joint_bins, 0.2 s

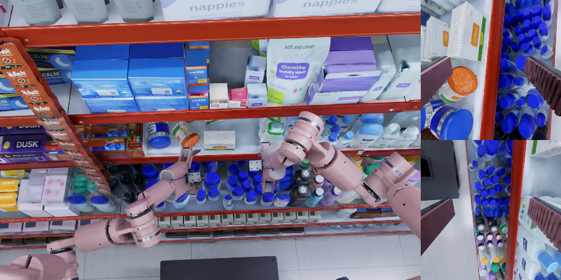R joints -41 89 60 -94 28 116 -34, 382 -126 97, 23 7 -97, 97 -1 22, 81. L joints -100 -96 155 -114 22 81 15, 415 59 78, 57 -44 -70, -80 -8 -60, 81. Camera 0 39 1188, 41 -1 -91, -4 -100 0

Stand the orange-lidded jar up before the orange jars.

128 128 128 128 128 129 128 254 94 112 139 164 124 169 165 254
